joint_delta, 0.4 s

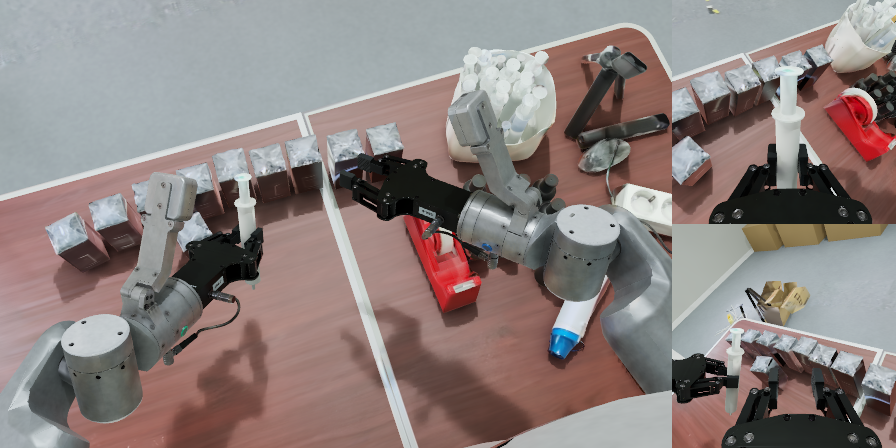R joints -11 21 -13 -114 35 31 14, 437 -69 276, 71 64 -29, 52 -75 -40, 31. L joints -15 50 44 -112 -67 32 8, 423 79 218, 54 -60 -60, -56 -78 28, 18. Camera 144 56 1012, 31 -10 -94, -31 -95 0

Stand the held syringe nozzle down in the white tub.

R506487491501515501515501 L481484545515639442437486
